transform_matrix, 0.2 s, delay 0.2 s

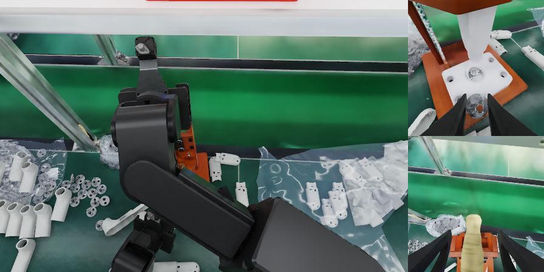R 614 -102 353, 71 9 -70, 12 -99 -1, 59. L 470 -91 62, 79 -33 -52, -38 -92 0, 26. Camera 345 -206 764, 43 5 -90, 4 -100 -4
right matrix: 0.691 0.121 0.712 0.614 0.078 -0.993 0.093 -0.102 0.718 -0.009 -0.695 0.353; gripper: 0.059
left matrix: 0.476 -0.384 0.791 0.470 -0.197 -0.923 -0.330 -0.091 0.857 0.001 -0.515 0.062; gripper: 0.026

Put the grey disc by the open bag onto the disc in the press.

right gripper: 0.058
left matrix: 0.470 -0.384 0.795 0.492 -0.200 -0.923 -0.328 -0.099 0.860 -0.005 -0.510 0.062; gripper: 0.020
